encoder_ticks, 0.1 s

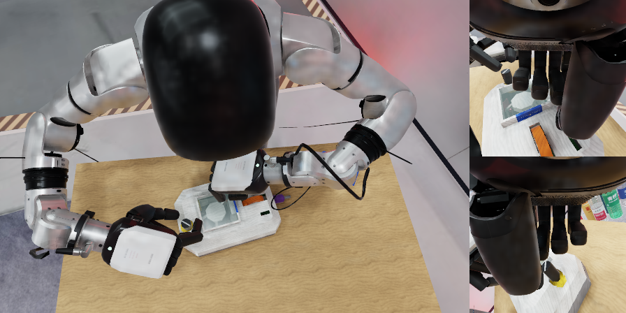R joints -37 -66 -7 10 7 -55 51, 165 -93 299, -54 41 -73, 55 83 7, 35, tips 4 89 208, -10 173 199, -14 78 131, -32 80 122, -51 87 115. L joints -60 65 -35 -27 53 -52 -12, 88 22 256, -30 18 -94, 42 91 4, 6, tips -59 -106 196, -68 -153 184, -50 -79 119, -66 -79 108, -83 -84 96. Camera 295 -6 895, -39 5 -92, 13 99 0
1623,1294,1967,2161,2123,1424,2626,35,4,89,208,-10,173,199,-14,78,131,-32,80,122,-51,87,115,1366,2784,1655,1746,2653,1458,1911,6,-59,-106,196,-68,-153,184,-50,-79,119,-66,-79,108,-83,-84,96

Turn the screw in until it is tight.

1519,1307,2018,2218,2141,1353,2716,42,4,90,209,-10,172,199,-14,78,131,-32,80,122,-51,87,115,1364,2783,1646,1764,2647,1460,1900,4,-59,-105,196,-69,-154,184,-50,-79,119,-66,-79,108,-83,-84,96
